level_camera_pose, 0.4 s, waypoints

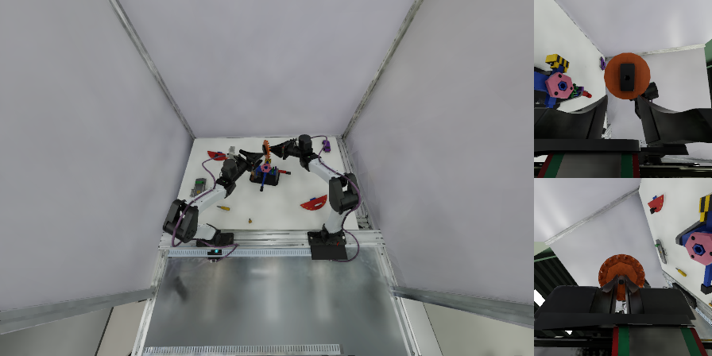R 8 700 571, -87 20 45, -2 90 -43, 12. L -51 701 514, 58 6 81, 16 -99 -4, 57. Camera 970, -2 87 49, 100 2 0
R502675393413520545498590457012 L487675379558506581516401496057

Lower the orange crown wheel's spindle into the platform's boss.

R502675393414520546497590457000 L484673380553503584515401494059
